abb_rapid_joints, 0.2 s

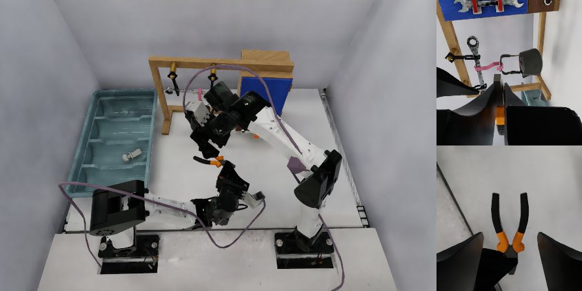R joints 45 106 115 -69 -19 -14, 257 22 253, 10 55 -83, 91 -38 -15, 68. L joints -81 98 44 40 -59 81, 221 -42 194, 92 -37 -12, -9 8 -99, 10. Camera -167 10 942, 53 -2 -85, -2 -100 1
T_ROB_R: MoveAbsJ [45.4,106.3,114.5,-69.2,-19.0,-14.3], vmax, fine, tool0;
T_ROB_R: g_MoveTo 68.0;
T_ROB_L: MoveAbsJ [-81.4,98.3,44.5,40.4,-58.7,81.3], vmax, fine, tool0;
T_ROB_L: g_MoveTo 9.7;

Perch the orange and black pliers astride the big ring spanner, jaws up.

T_ROB_R: MoveAbsJ [45.2,105.1,114.3,-70.9,-18.7,-15.1], vmax, fine, tool0;
T_ROB_R: g_MoveTo 68.5;
T_ROB_L: MoveAbsJ [-81.4,98.1,44.4,40.4,-59.3,81.3], vmax, fine, tool0;
T_ROB_L: g_MoveTo 0.0;
